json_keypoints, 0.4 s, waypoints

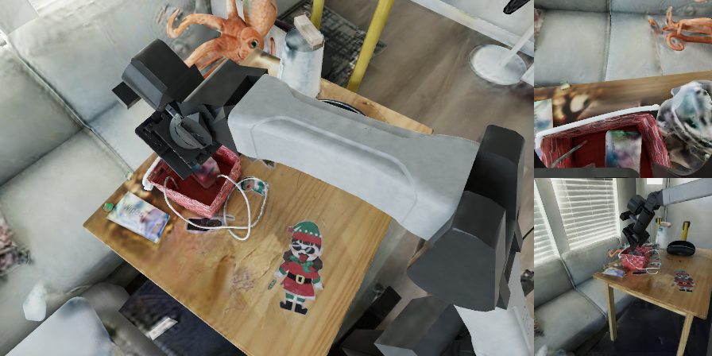R 541 145 96, 60 4 -80, 16 -99 7, 62. Camera 255 230 545, 34 -30 -89, -65 -76 1
{"arm": {"points": [469.9, 140.1, 192.5, 534.9, 185.4, 93.4, 547.9, 104.4, 99.0]}}

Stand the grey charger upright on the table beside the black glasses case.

{"arm": {"points": [478.5, 141.6, 156.5, 543.2, 184.9, 56.4, 554.6, 103.8, 62.4]}}
